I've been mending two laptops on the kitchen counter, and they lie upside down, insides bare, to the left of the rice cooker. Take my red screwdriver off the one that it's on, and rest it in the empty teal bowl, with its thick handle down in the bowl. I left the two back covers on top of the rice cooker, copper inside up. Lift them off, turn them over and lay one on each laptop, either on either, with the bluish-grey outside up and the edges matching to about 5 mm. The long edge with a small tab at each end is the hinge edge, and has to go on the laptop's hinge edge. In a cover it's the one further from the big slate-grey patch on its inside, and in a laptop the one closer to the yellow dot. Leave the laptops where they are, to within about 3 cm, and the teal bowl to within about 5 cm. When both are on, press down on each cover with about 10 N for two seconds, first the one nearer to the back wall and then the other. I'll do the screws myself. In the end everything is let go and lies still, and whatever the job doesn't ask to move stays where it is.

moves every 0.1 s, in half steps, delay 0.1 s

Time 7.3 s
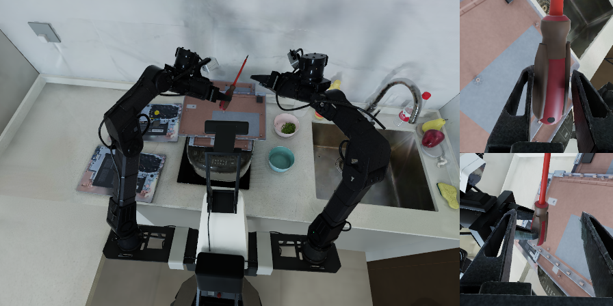C562 R520638393424534555556577530051 L500655387583553516546449427028

R491490506 L509494496
L503498497
L503500497
L503498497
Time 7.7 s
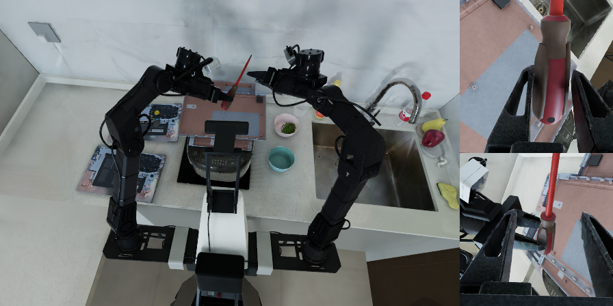C562 R519637394423533555555578530051 L501655387584552516545450426028

L503498497
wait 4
R495502503
R491504506
R481510515502500500494
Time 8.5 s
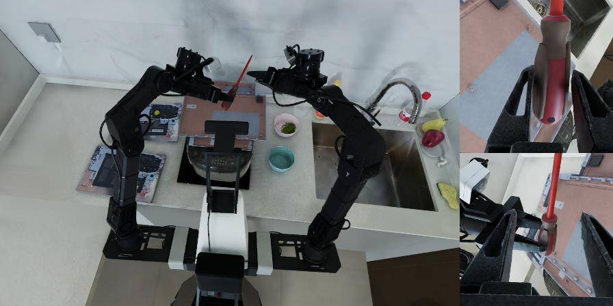C562 R518637394423533555555578530051 L502654386584552515544450426028

R473516523502500500494
R464520528500498500492
R462522530500498500495
R464518530500500500493
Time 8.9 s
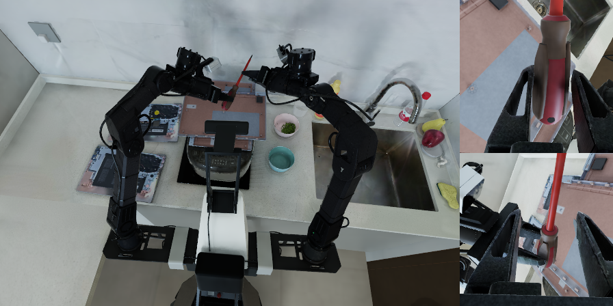C562 R512640398423533554555578531041 L502654386584552515544450426028

R466518527500500500495
R474512519
R483508515
R494502508502502500463
